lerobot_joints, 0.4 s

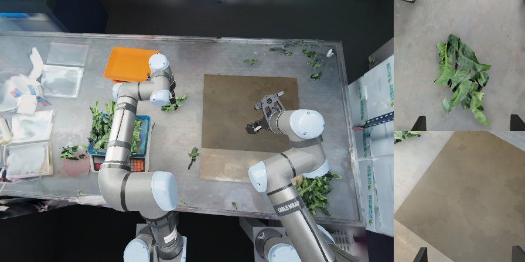R joints -67 -85 -101 -62 93 -7, 549 -199 336, 32 19 -93, 50 -86 0, 87. L joints -88 -129 -63 -77 89 -102, 759 196 147, 2 -1 -100, 97 24 1, 87. Camera 298 6 1137, 25 6 -97, 1 -100 -5
{"right_j1.pos": -66.9, "right_j2.pos": -85.3, "right_j3.pos": -101.0, "right_j4.pos": -62.2, "right_j5.pos": 92.9, "right_j6.pos": -6.7, "right_grip.pos": 99, "left_j1.pos": -88.1, "left_j2.pos": -129.1, "left_j3.pos": -63.4, "left_j4.pos": -76.8, "left_j5.pos": 89.3, "left_j6.pos": -102.0, "left_grip.pos": 99}

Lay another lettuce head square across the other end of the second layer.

{"right_j1.pos": -66.9, "right_j2.pos": -85.3, "right_j3.pos": -101.0, "right_j4.pos": -62.2, "right_j5.pos": 92.9, "right_j6.pos": -6.7, "right_grip.pos": 99, "left_j1.pos": -90.1, "left_j2.pos": -132.1, "left_j3.pos": -61.0, "left_j4.pos": -77.0, "left_j5.pos": 89.6, "left_j6.pos": -108.2, "left_grip.pos": 100}
